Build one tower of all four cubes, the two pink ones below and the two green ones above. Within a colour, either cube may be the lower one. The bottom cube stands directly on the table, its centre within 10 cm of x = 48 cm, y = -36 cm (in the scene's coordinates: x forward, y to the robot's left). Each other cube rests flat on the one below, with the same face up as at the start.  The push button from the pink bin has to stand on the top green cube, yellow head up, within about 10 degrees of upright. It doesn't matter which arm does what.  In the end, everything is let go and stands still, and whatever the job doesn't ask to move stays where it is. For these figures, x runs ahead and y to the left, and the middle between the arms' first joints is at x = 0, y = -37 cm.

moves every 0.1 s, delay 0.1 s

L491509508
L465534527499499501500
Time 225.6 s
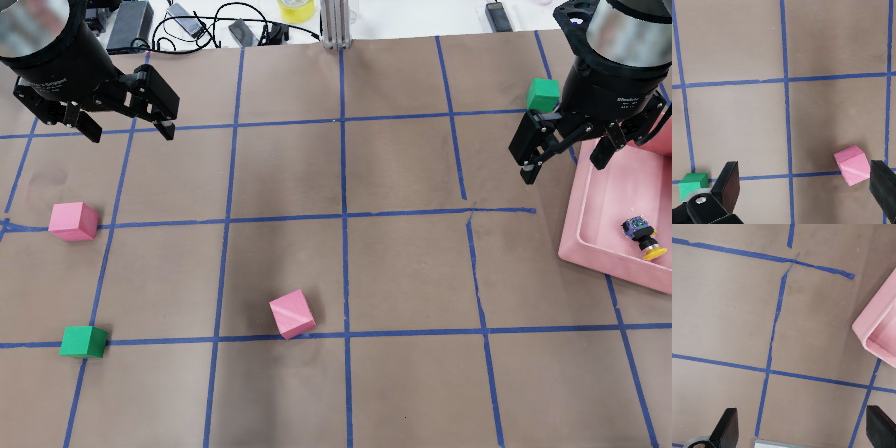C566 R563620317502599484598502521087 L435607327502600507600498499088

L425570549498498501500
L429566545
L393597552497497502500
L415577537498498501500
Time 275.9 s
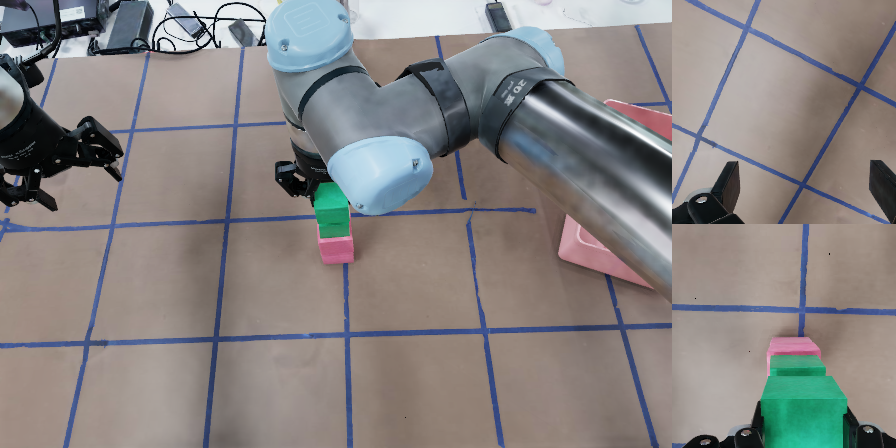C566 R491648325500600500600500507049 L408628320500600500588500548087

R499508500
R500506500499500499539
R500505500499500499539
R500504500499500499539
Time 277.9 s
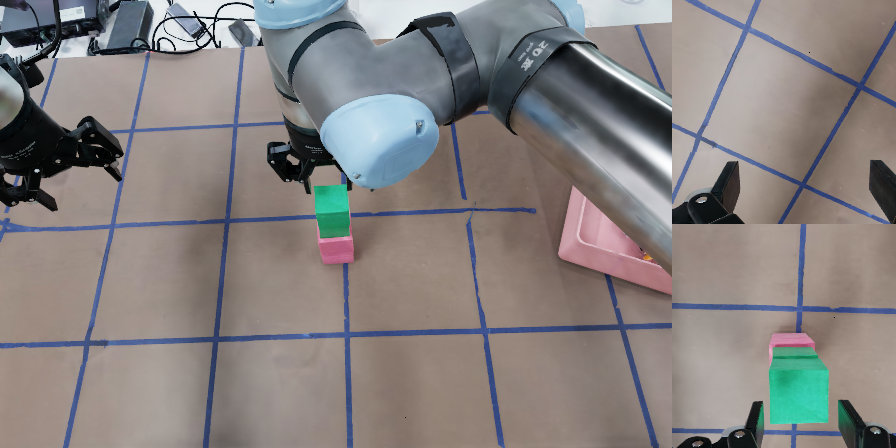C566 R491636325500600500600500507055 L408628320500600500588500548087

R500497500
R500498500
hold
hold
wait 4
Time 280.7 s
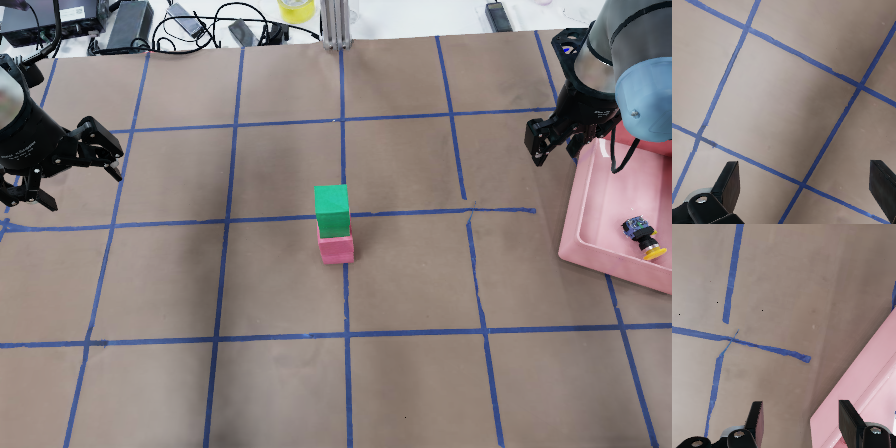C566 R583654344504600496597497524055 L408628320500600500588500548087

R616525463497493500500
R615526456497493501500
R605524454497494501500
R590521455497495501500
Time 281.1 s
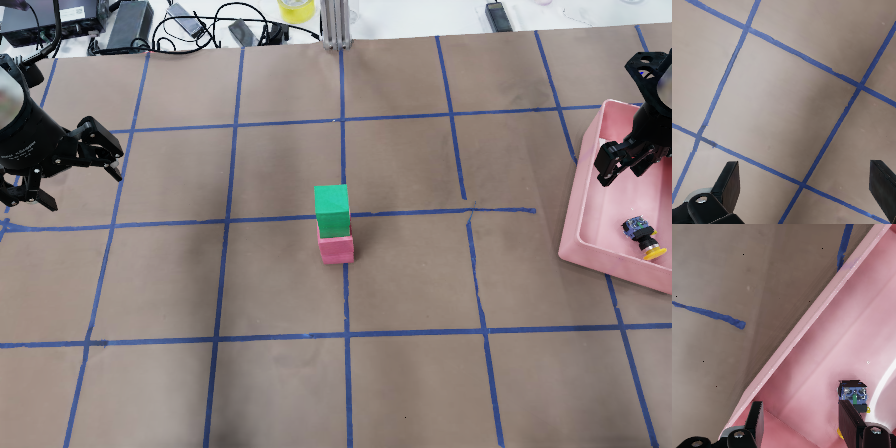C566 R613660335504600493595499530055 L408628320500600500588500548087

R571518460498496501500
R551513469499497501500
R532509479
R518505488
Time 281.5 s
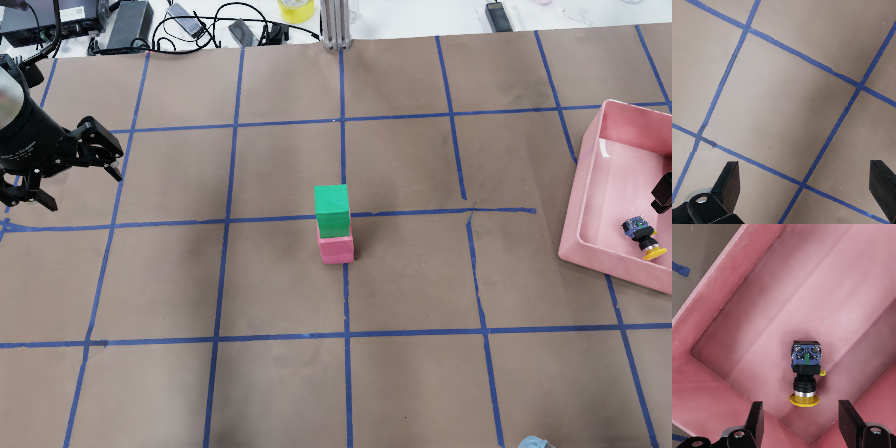C566 R630664327503600492594500533055 L408628320500600500588500548087

R509503493
R504502497
R502502498
R501502499
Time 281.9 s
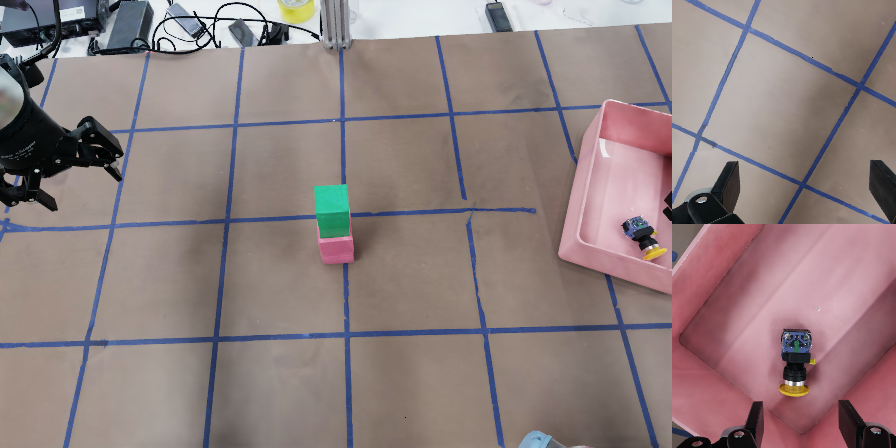C566 R632664325503600492594500534055 L408628320500600500588500548087

R501502499
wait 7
R501513499
R504543494499502500500
R506570488499504500500
R506576486500505500500
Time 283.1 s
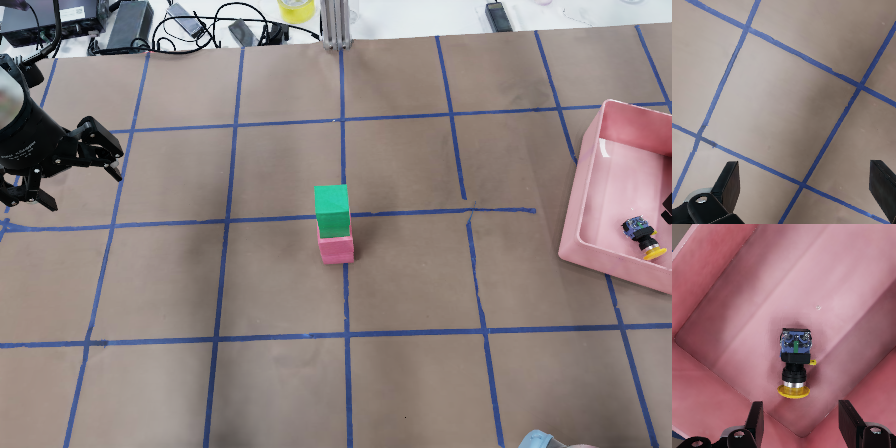C566 R633670324503600492594500533055 L408628320500600500588500548087

R504560487500505500500
R502540491500503500500
R501521494
R500510497
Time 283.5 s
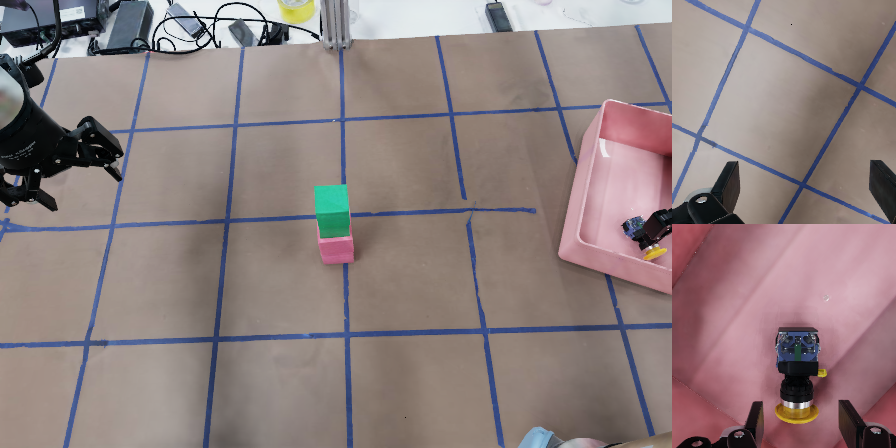C566 R634684322502600492595500530055 L408628320500600500588500548087

R500505499
R500502500
hold
hold
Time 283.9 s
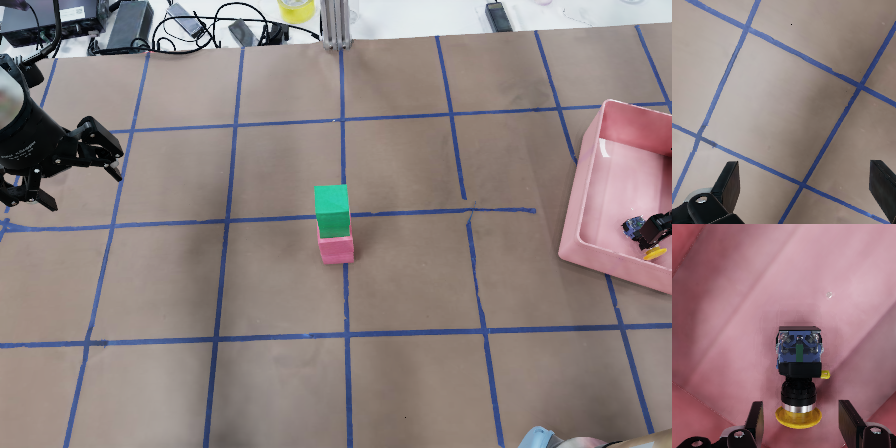C566 R634686321502600492596500530055 L408628320500600500588500548087

hold
R500505500
R500509500
R500513499
R500514499
R500515499
R501514499
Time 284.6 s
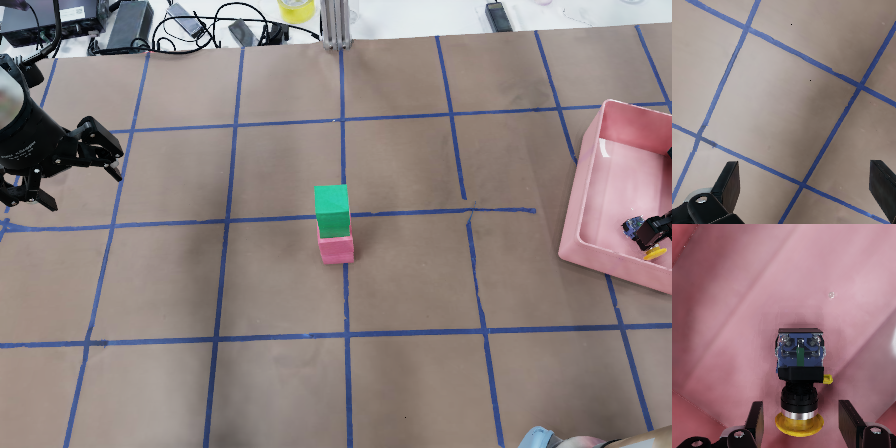C566 R634688321502600492596500529055 L408628320500600500588500548087

R501513499
R500512499
R500511499
R500508499
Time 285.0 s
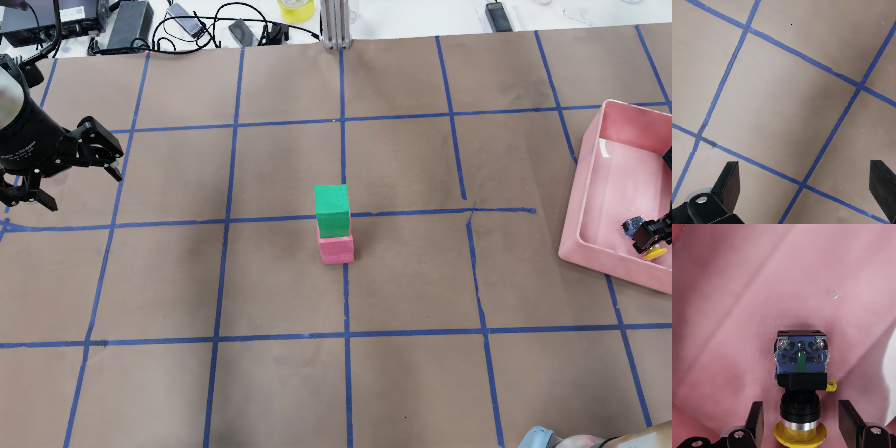C566 R634691321502600492596500529055 L408628320500600500588500548087

R500507500
R500507500
R500507500
R500505499
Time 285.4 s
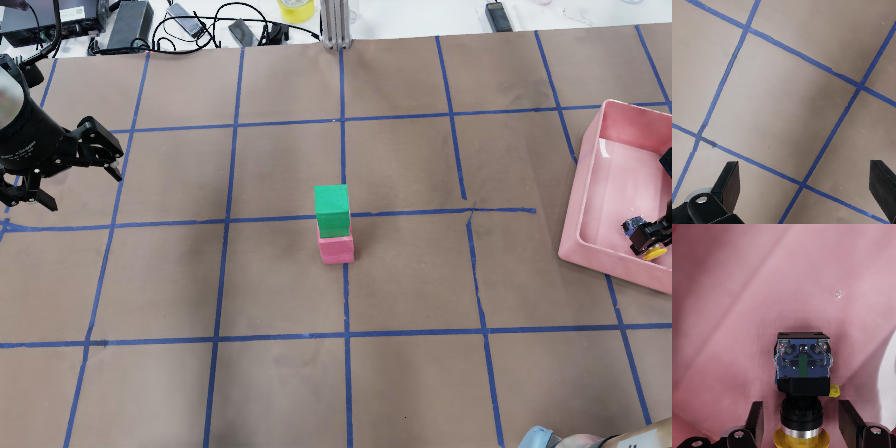C566 R634693321502600492596500529055 L408628320500600500588500548087

R500504499
R500503499
R500502500500500500460
R501501500500500500460
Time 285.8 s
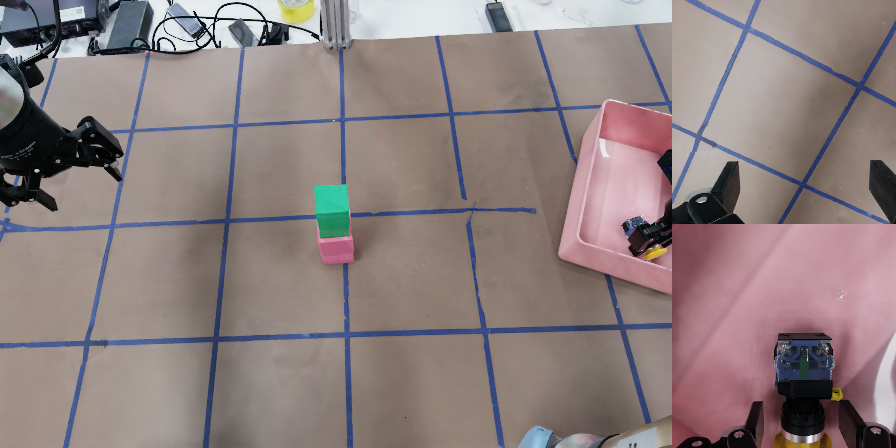C566 R634694321502600492596500529055 L408628320500600500588500548087

R501501500500500500460
hold
R500500500500500500460
R500500500500500500470
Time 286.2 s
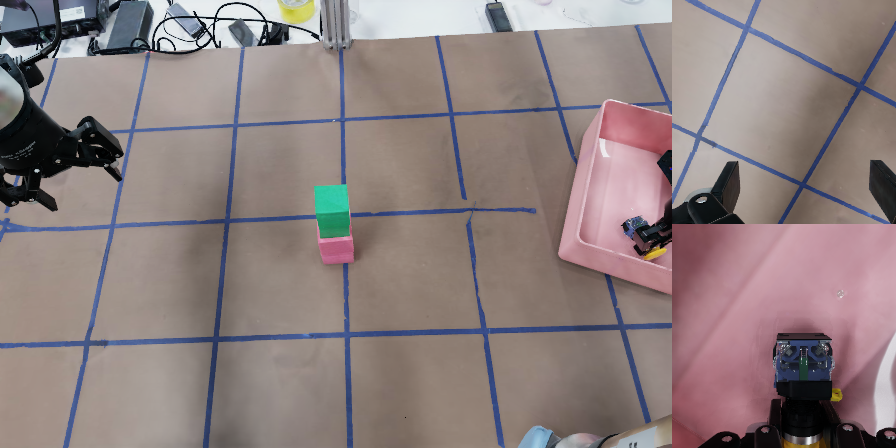C566 R634695321502600492596500529030 L408628320500600500588500548087

R500500500500500500470
R500500500500500500470
R500494500
R500488501
R500488501
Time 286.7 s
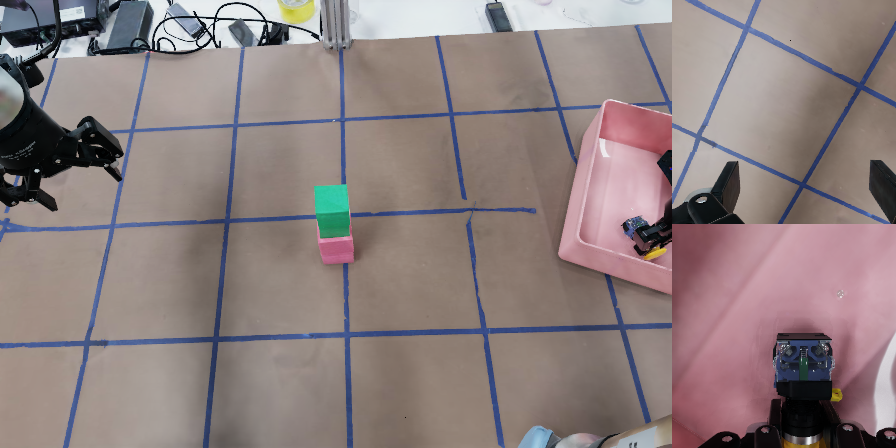C566 R634695320502600491596501529030 L408628320500600500588500548087

R500489502
R500492502
R500495501
R500496501
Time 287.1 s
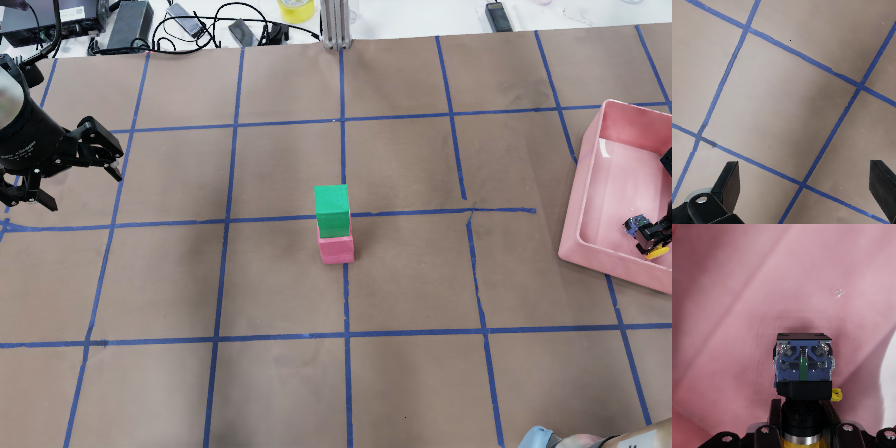C566 R634693320502600491596501529030 L408628320500600500588500548087

R500497501
R500497501
R500497501
R500497501
R500498501
R500498501
hold
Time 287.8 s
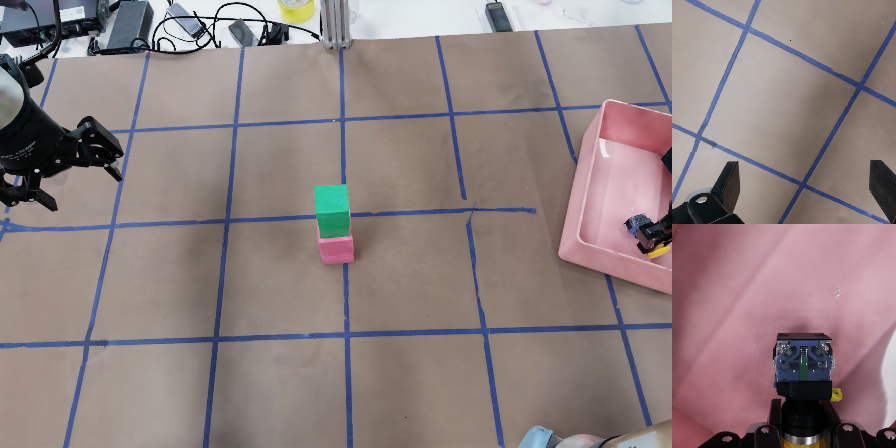C566 R634692321502600492596500529030 L408628320500600500588500548087

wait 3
R501493502
R502474506
R503447510
R501419512
R499400510
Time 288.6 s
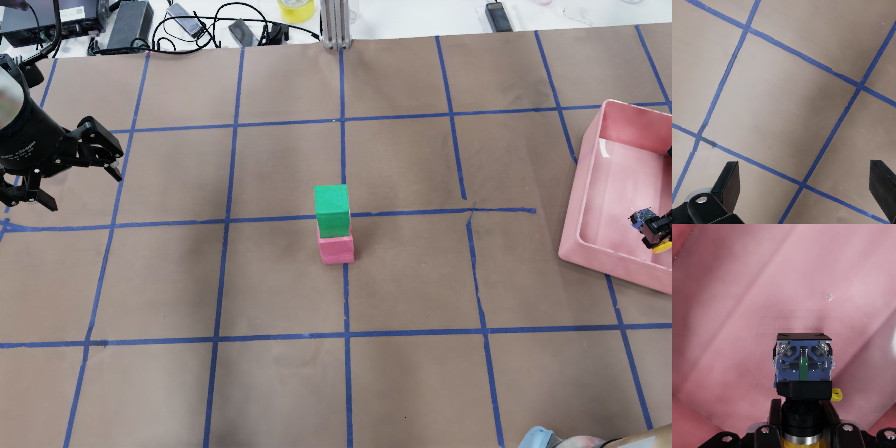C566 R634684322502600492596500529030 L408628320500600500588500548087

R495396506
R494411502
R495438500
R496462499
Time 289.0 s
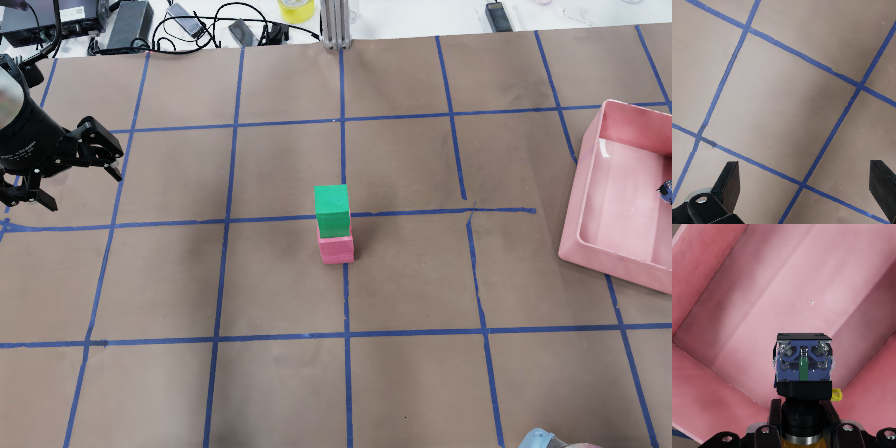C566 R633663324502600492596500529030 L408628320500600500588500548087

R498480499
R499491499
R500496500
hold
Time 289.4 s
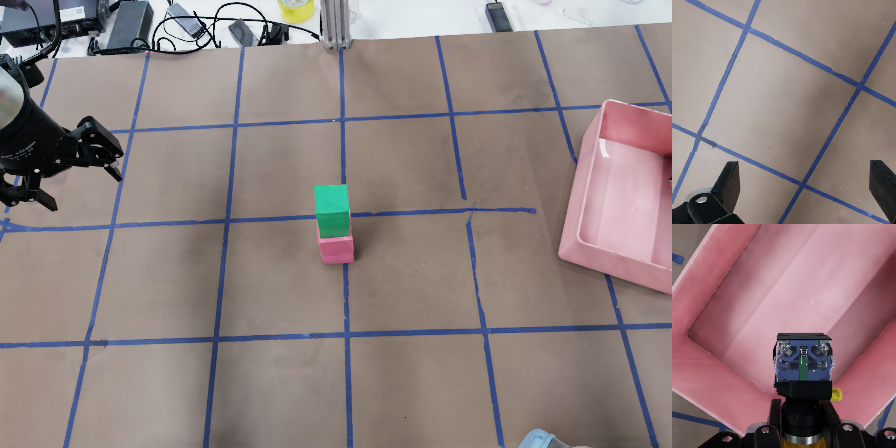C566 R633656324502600492596500529030 L408628320500600500588500548087

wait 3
R496501501
R487502502498501503490
R472505505497502507490
R453507508494503513490
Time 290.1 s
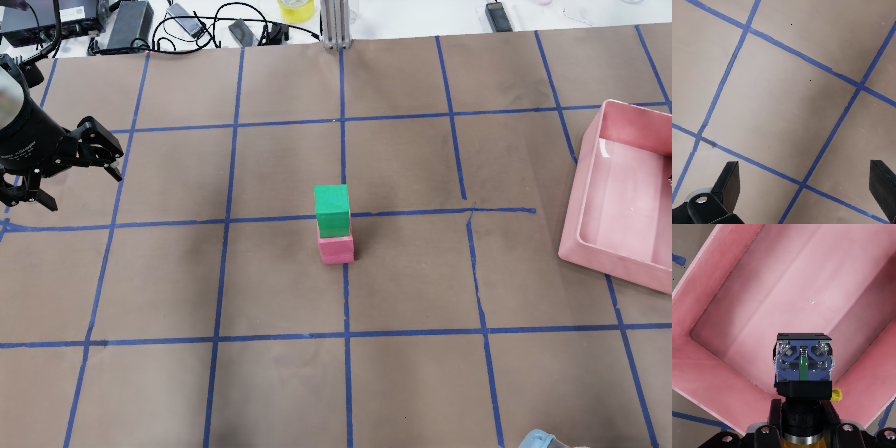C566 R632655324502600491596501529030 L408628320500600500588500548087

R433509510491505518490
R414508510488507523490
R396504509483510526490
R381499505479512529490
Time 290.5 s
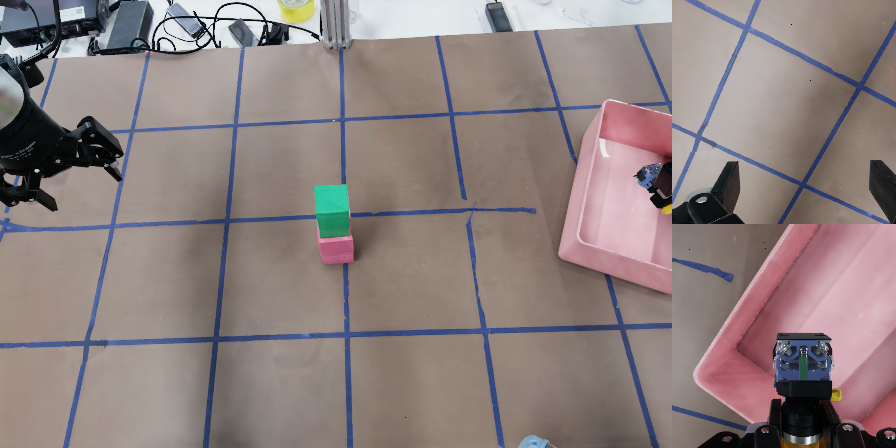C566 R617657326488598485596516525030 L408628320500600500588500548087

R368491501473515530490
R396491499478512523490
R390484496474513523490
R384476493469515522490
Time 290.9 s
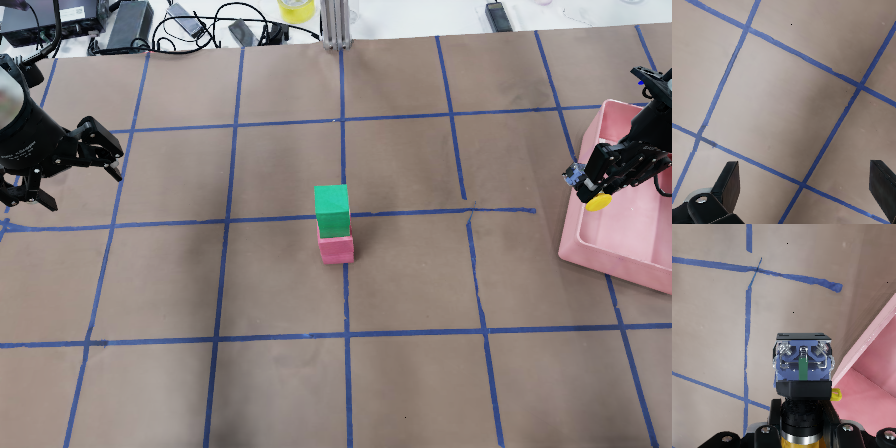C566 R586656327461587469590543508030 L408628320500600500588500548087

R371467490462517522490
R397472491468514517490
R393465490464515515490
R390459489460516513490
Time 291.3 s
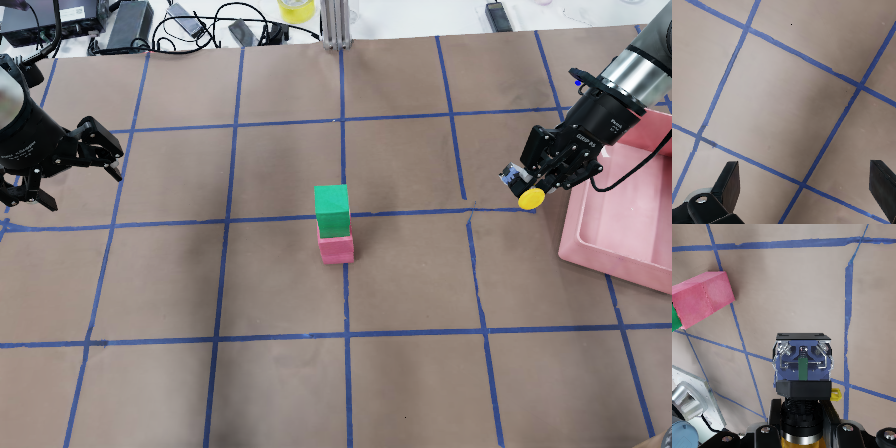C566 R558649325442568454580557483030 L408628320500600500588500548087

R382452489454517511490
R377447490449518509490
R405459493460513505490
R409460495459513503490
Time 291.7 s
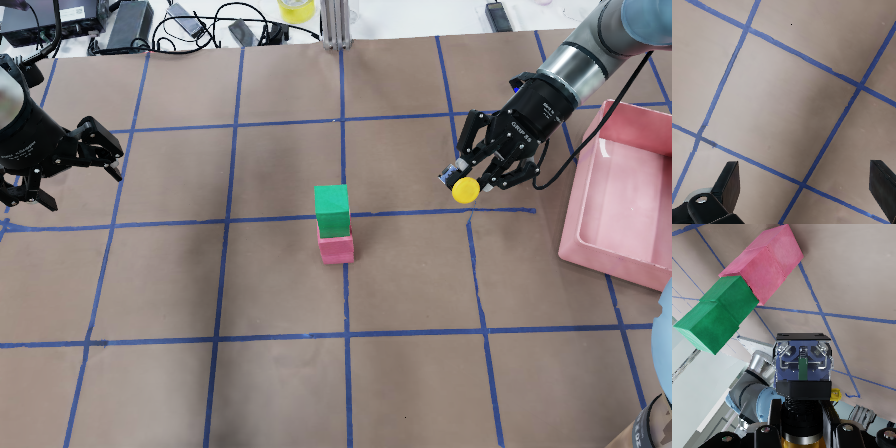C566 R533638323431545444572554455030 L408628320500600500588500548087

R412462497458512500490
R411462498456512498490
R412464499456511496490
R419468500459510495490
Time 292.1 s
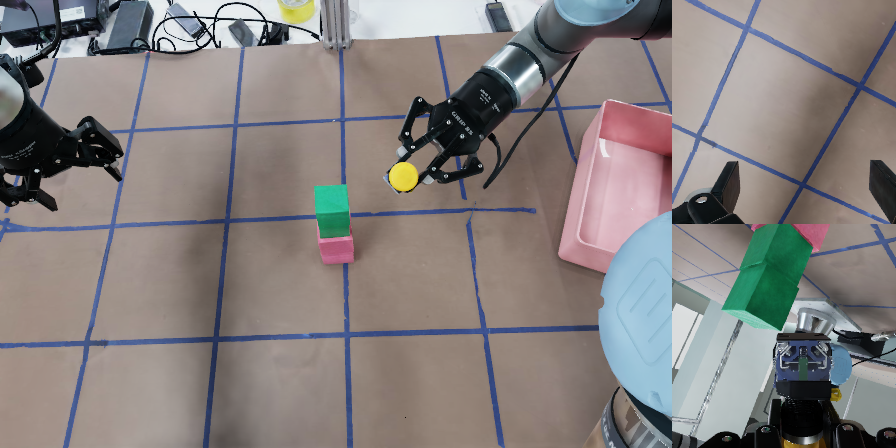C566 R512629322424524439565535432030 L408628320500600500588500548087

R430474501464508494490
R443481501470506494490
R459487501478504495490
R474493501486503497490
